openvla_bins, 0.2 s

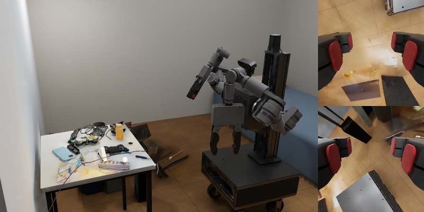R 266 -76 2524, -50 86 12, 30 5 95, 106. L 382 262 1764, 0 94 34, 100 -2 6, 106. Base. Camera 861, 0 -94 -34

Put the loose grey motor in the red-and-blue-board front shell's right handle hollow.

122 131 124 121 145 126 255 125 126 134 130 136 131 255 128 128 128
